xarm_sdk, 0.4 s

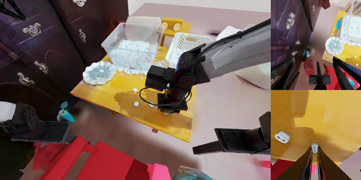R 102 -112 13, -2 1 -100, -3 -100 -1, 15. L 280 445 318, 50 2 -87, 0 -100 -2, 98. Camera -83 0 424, 59 6 -81, 5 -100 -3
right.set_servo_cartesian([101.9, -112.3, 13.2, -179.7, 1.4, -1.8])
right.set_gripper_position(130)
left.set_servo_cartesian([279.6, 444.7, 318.1, -178.9, -29.9, -0.3])
left.set_gripper_position(850)

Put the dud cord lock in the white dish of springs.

right.set_servo_cartesian([122.3, -73.8, 56.9, -175.0, -1.7, 5.5])
right.set_gripper_position(89)
